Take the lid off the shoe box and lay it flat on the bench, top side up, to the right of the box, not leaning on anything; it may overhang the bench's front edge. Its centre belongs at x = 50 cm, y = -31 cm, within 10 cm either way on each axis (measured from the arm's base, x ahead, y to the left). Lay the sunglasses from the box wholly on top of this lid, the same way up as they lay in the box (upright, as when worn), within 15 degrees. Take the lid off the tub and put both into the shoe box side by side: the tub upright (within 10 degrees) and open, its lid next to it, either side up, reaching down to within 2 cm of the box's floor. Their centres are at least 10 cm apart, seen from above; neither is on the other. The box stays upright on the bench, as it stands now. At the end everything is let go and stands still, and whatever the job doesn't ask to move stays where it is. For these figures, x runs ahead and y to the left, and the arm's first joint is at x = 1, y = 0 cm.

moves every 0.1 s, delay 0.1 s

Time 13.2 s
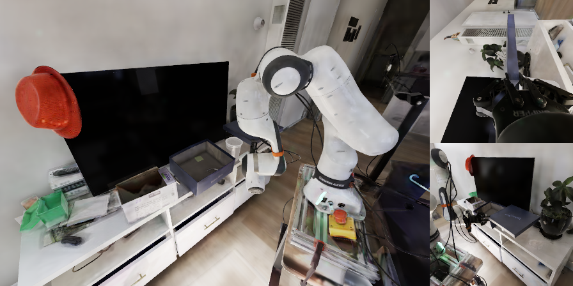C532 R563634467514491599504600509029e548522384

R526511526497501500490
R527515527
R526516526498501500490
R526526526
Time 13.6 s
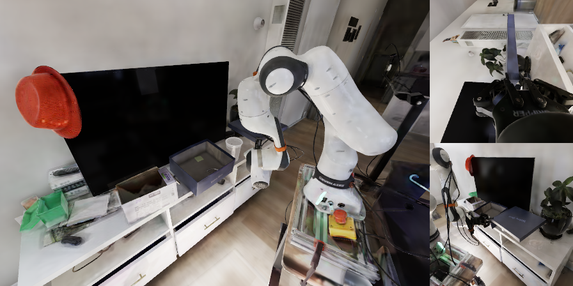C532 R571634474516491598503600508029e548523389

R524536524
R516549519
R509558515
R503558512
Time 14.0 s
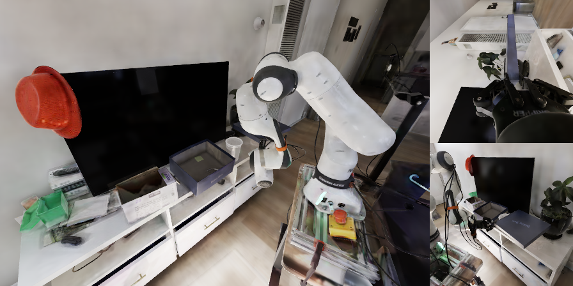C532 R578641479517492598503600508029e545531393

R499562508
R497565506
R498563505
R498564505
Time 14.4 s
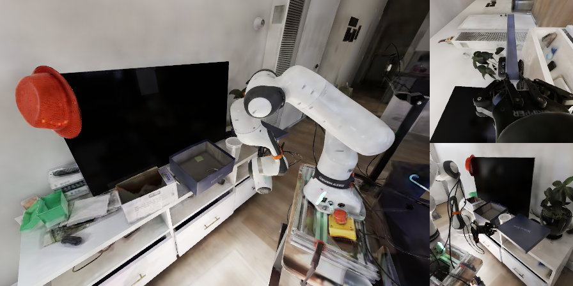C532 R577655480515492599504600508029e541544395

R500562505
R501552505
R502547504
R502542503500503500490
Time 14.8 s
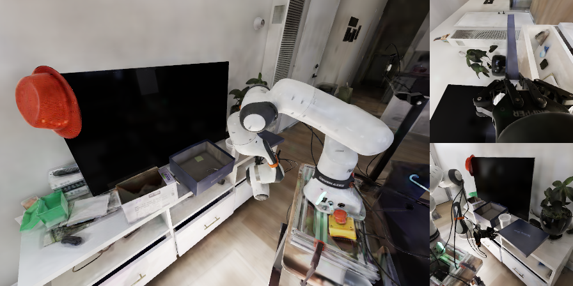C532 R575668482513492599504600507029e539557396

R502539502500503500490
R502534501500503500490
R503530500500503500490
R504527500500503500490
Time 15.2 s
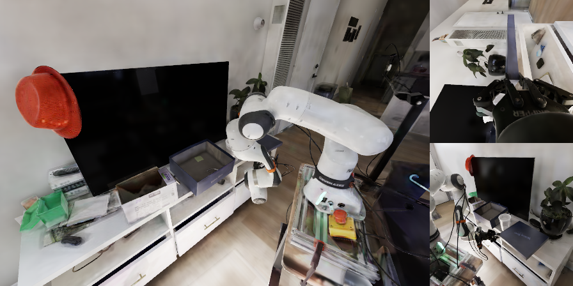C532 R574675482514492599503600507029e539564397

R505524500500503499490
R505523500500503499490
R505522499500503499490
R505522499500503499490
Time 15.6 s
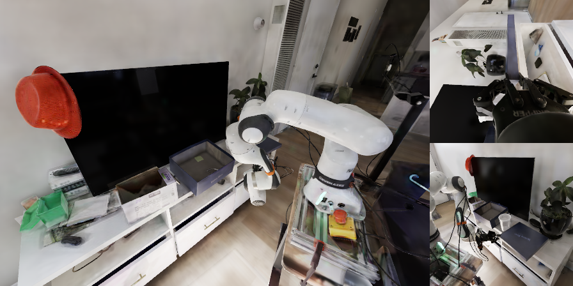C532 R574678482514492599502600508029e539567397

R506521499499503499490
R506518499499503498490
R506515499500503498490
R506513499500503498490
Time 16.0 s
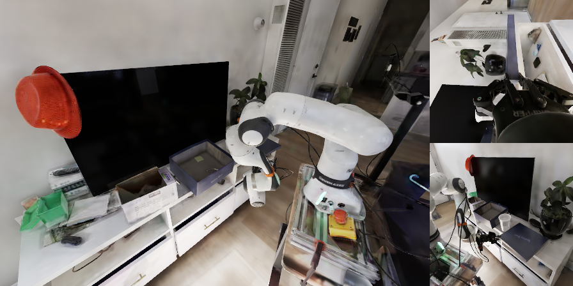C532 R574681482514492599502600507029e539570397

R506512498500503498490
R506511498499503498490
R506510498499503498490
R505509499500502498490
